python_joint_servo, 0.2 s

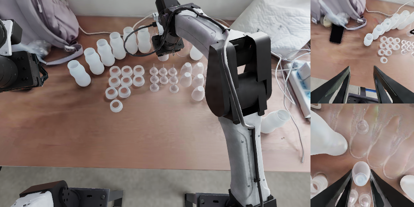R joints 21 141 120 -45 -1 0, 535 -23 37, 38 15 -91, 36 -93 -1, 39. L joints 12 67 70 -63 0 0, 272 289 229, 49 11 -86, 21 -98 0, 52. Camera 50 -10 564, 43 2 -90, 4 -100 -1
right.servo_j([0.364, 2.454, 2.093, -0.790, -0.010, 0.006])
right.gripper.move(0.039)
left.servo_j([0.207, 1.169, 1.229, -1.105, -0.002, 0.000])
left.gripper.move(0.052)

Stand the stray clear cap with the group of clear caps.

right.servo_j([0.363, 2.488, 2.105, -0.792, -0.010, 0.005])
right.gripper.move(0.022)
left.gripper.move(0.053)
